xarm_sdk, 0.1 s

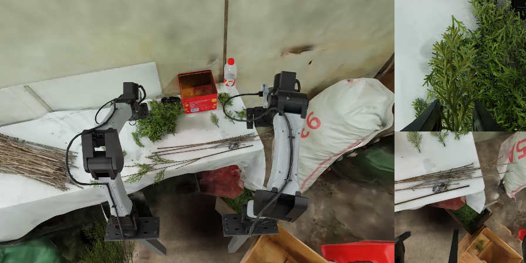R 273 -273 309, 46 1 -89, -1 -100 -1, 98. L 483 227 124, 53 5 -85, 15 -99 3, 29. Camera -192 -45 938, 57 1 -82, -3 -100 -3
right.set_servo_cartesian([272.8, -273.5, 308.9, -179.2, -27.1, -0.9])
right.set_gripper_position(850)
left.set_servo_cartesian([482.6, 227.3, 123.6, 177.8, -31.8, 10.0])
left.set_gripper_position(252)

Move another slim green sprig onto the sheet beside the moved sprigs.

right.set_servo_cartesian([272.7, -273.5, 309.1, -179.2, -27.1, -0.8])
left.set_servo_cartesian([495.1, 263.1, 132.5, 177.7, -31.8, 5.6])
left.set_gripper_position(0)
